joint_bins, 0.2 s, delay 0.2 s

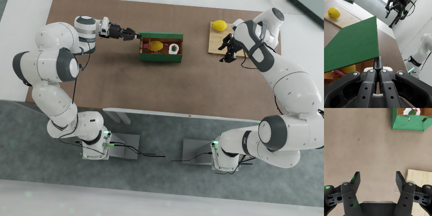R joints 13 -18 -9 -134 23 115 -100, 446 -287 209, -3 40 -92, 100 9 1, 68. L joints 11 14 -13 -122 -79 93 102, 526 164 197, -7 -99 -13, -84 -1 54, 3. Camera -141 -8 1182, 26 1 -97, 8 -100 1

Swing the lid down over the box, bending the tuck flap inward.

128 128 128 128 128 128 128 198 128 128 127 121 124 134 163 0
